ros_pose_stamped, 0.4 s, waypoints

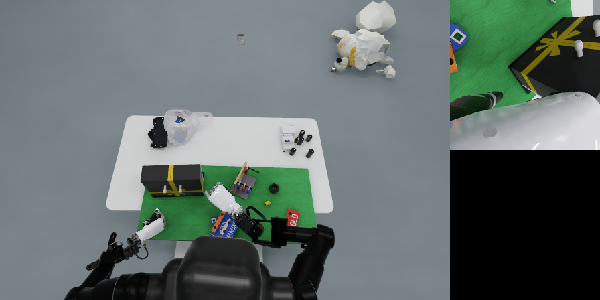R 371 39 217, 25 54 -80, 36 72 60, 58, tips -57 103 188, -61 181 203, -63 120 151, -83 124 141, -103 129 132. L 302 325 38, 63 19 -76, 17 -98 -11, 30, tips 36 112 188, 38 179 198, 43 126 147, 64 131 139, 85 135 132. Camera 34 -18 1286, 47 1 -88, 4 -100 1
right_pose: {position: {x: 0.3707, y: 0.0392, z: 0.2168}, orientation: {x: 0.218, y: 0.924, z: 0.307, w: 0.064}}
right_gripper: {position: 0.0584}
right_thumb: {thumb_x: -0.0568, thumb_y: 0.1031, thumb_z: 0.1884}
right_index: {index_x: -0.0608, index_y: 0.1810, index_z: 0.2031}
right_middle: {middle_x: -0.0631, middle_y: 0.1197, middle_z: 0.1506}
right_ring: {ring_x: -0.0832, ring_y: 0.1245, ring_z: 0.1408}
right_little: {little_x: -0.1034, little_y: 0.1293, little_z: 0.1318}
left_pose: {position: {x: 0.3016, y: 0.3246, z: 0.0384}, orientation: {x: -0.935, y: -0.062, z: -0.340, w: 0.079}}
left_gripper: {position: 0.0296}
left_thumb: {thumb_x: 0.0358, thumb_y: 0.1124, thumb_z: 0.1878}
left_index: {index_x: 0.0385, index_y: 0.1785, index_z: 0.1983}
left_middle: {middle_x: 0.0430, middle_y: 0.1264, middle_z: 0.1466}
left_ring: {ring_x: 0.0644, ring_y: 0.1313, ring_z: 0.1394}
left_little: {little_x: 0.0854, little_y: 0.1348, little_z: 0.1322}

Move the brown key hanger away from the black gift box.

right_pose: {position: {x: 0.3705, y: 0.0391, z: 0.2166}, orientation: {x: 0.218, y: 0.924, z: 0.307, w: 0.064}}
right_gripper: {position: 0.0648}
right_thumb: {thumb_x: -0.0567, thumb_y: 0.1035, thumb_z: 0.1883}
right_index: {index_x: -0.0609, index_y: 0.1805, index_z: 0.2032}
left_pose: {position: {x: 0.3008, y: 0.3218, z: 0.0773}, orientation: {x: -0.935, y: -0.062, z: -0.339, w: 0.078}}
left_gripper: {position: 0.0000}
left_middle: {middle_x: 0.0429, middle_y: 0.1264, middle_z: 0.1464}
